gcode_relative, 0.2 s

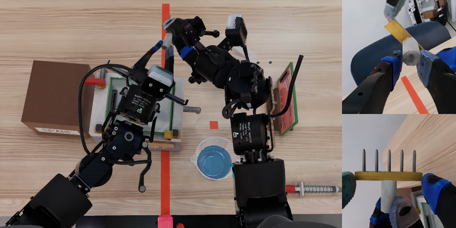R 407 -21 227, 69 59 -41, -23 -36 -90, 62. L 387 -4 221, 92 -38 5, -34 -87 -36, 15. Camera 44 -13 896, 29 0 -96, -1 -100 0

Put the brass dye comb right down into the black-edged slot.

T1 G91 G1 X0.4 Y-0.4 Z-0.9 A-0.1 B0.1 C-0.2 S51.4
T2 G91 G1 X0.0 Y0.8 Z-2.3 A0.3 B0.5 C0.3 S0.4
